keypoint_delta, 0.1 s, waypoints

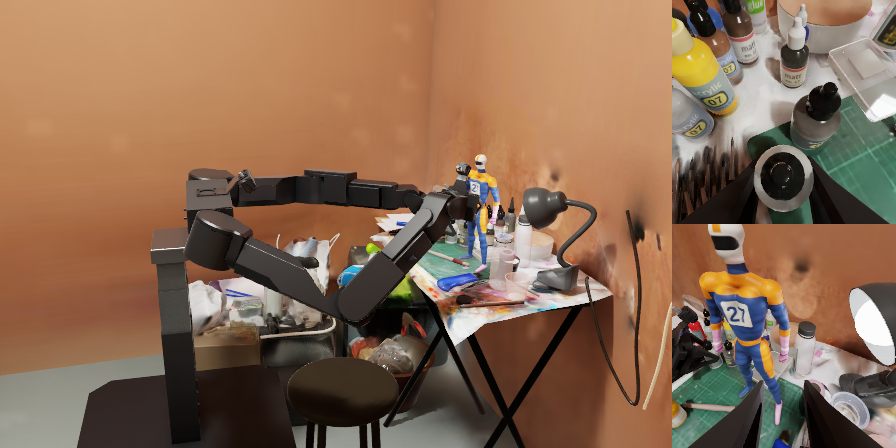R 358 553 1662, 65 23 73, 75 -1 -66, 30. L 355 731 1945, 77 64 -6, -7 0 -100, 34. Base. Camera 771, 0 34 94, 100 0 0

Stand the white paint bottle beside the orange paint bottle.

R500500501496499502503499496 L501503494500500510499500489 B500500500
